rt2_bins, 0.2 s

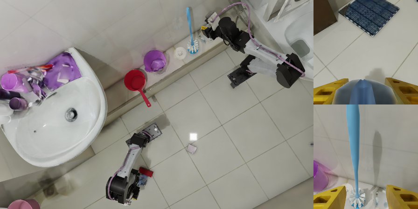R 304 -274 423, 84 21 -49, 25 -97 0, 44. L -257 640 137, -50 55 -67, 74 67 0, 38. Camera -105 62 1665, 16 8 -98, -53 -83 -16

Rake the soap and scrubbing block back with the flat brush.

0 128 128 128 128 128 128 134 127 133 151 128 129 125 255
